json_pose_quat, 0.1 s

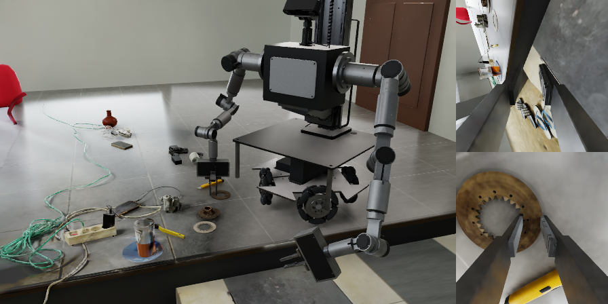R 216 -400 14, 1 0 -100, 68 -74 0, 22. L 545 260 85, 7 -82 -57, -4 57 -82, 19. Base. Camera 1550 913 914, -69 -63 -34, -67 74 0
{"right": {"position": [0.216, -0.400, 0.014], "rotation": [0.001, 0.932, 0.363, 0.003], "gripper": 0.022}, "left": {"position": [0.545, 0.260, 0.085], "rotation": [0.022, -0.036, 0.886, -0.461], "gripper": 0.019}, "base": [0.000, 0.000, 0.000]}

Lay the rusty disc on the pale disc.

{"right": {"position": [0.216, -0.399, 0.017], "gripper": 0.010}, "left": {"rotation": [0.022, -0.035, 0.886, -0.462]}}
